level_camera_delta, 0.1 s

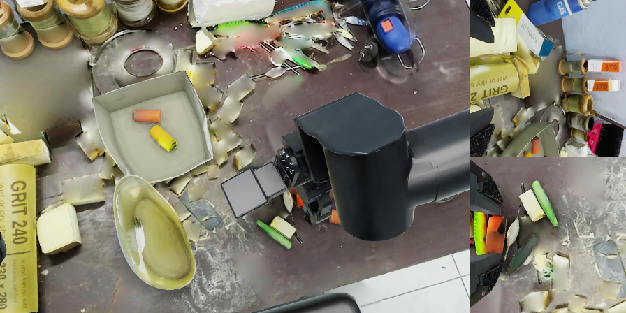R 106 743 177, 0 100 0, -43 0 90, 50. L -376 623 112, 0 57 82, 100 0 0, 82. Camera 767, 0 95 31, 100 0 0

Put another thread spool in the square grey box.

R501459500500500500489
